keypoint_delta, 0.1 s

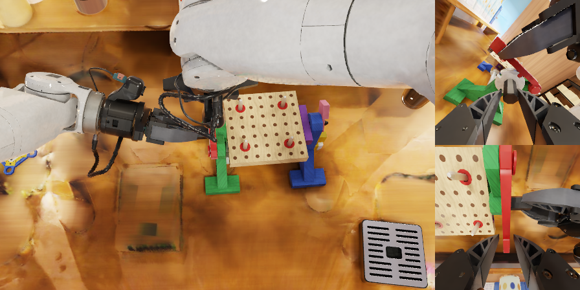R -15 608 383, -4 96 29, -100 -1 -8, 28. L -49 658 326, 97 20 -12, 7 -71 -70, 38. Camera 784, 0 91 42, 100 0 0

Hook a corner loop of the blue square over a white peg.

R500500500504500501495500500 L500498501501496497501502504
